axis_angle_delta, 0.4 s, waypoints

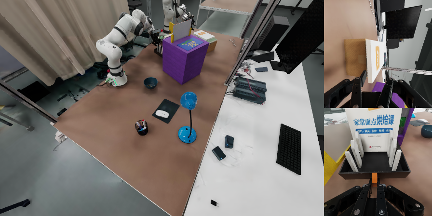R 75 149 104, 66 -27 -70, -38 -92 0, 15. L 330 674 199, 88 -38 -27, 25 -11 96, 53. Camera 856 -1144 861, -29 51 -81, 87 49 -1

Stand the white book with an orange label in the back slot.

right position: -0.1 0.3 -0.1; rotation: 0.10 0.62 0.78 1.2; gripper: 0.0
left position: 1.6 0.7 -4.4; rotation: -0.42 -0.91 -0.01 15.8; gripper: 5.2
